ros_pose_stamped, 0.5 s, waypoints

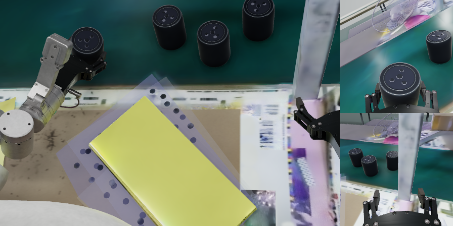R 363 -328 183, 94 25 -24, 27 -96 2, 71. L 551 135 101, 93 -28 -25, -35 -88 -31, 70. Camera -19 -197 832, 48 16 -86, 6 -99 -15
right_pose: {position: {x: 0.3629, y: -0.3277, z: 0.1826}, orientation: {x: -0.780, y: -0.114, z: -0.610, w: 0.074}}
right_gripper: {position: 0.0706}
left_pose: {position: {x: 0.5514, y: 0.1345, z: 0.1007}, orientation: {x: -0.754, y: 0.240, z: -0.611, w: 0.012}}
left_gripper: {position: 0.0702}

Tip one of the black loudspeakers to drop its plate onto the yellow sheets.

left_pose: {position: {x: 0.4791, y: 0.1187, z: 0.0943}, orientation: {x: -0.713, y: 0.349, z: -0.604, w: 0.070}}
left_gripper: {position: 0.0291}
